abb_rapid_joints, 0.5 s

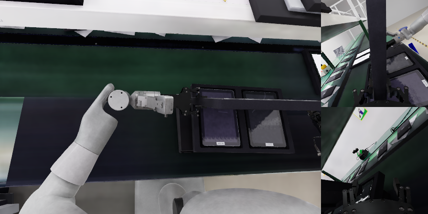R joints -34 36 31 -75 79 17 57, 346 -509 151, 95 30 4, 23 -62 -75, 70. L joints -21 41 37 -96 -34 -22 -59, 347 4 262, -4 -100 1, -92 3 -40, 24. Camera 157 198 753, 33 -12 -94, -5 -99 11
T_ROB_R: MoveAbsJ [-34.5,36.1,31.3,-75.3,79.3,17.2,57.3], vmax, fine, tool0;
T_ROB_R: g_MoveTo 69.9;
T_ROB_L: MoveAbsJ [-21.2,41.3,37.2,-96.3,-34.3,-21.6,-58.8], vmax, fine, tool0;
T_ROB_L: g_MoveTo 23.8;

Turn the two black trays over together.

T_ROB_R: MoveAbsJ [-30.3,40.0,25.0,-65.2,85.5,34.7,63.9], vmax, fine, tool0;
T_ROB_R: g_MoveTo 70.1;
T_ROB_L: MoveAbsJ [-20.0,37.6,37.4,-92.4,-16.5,-42.4,-52.3], vmax, fine, tool0;
T_ROB_L: g_MoveTo 0.0;
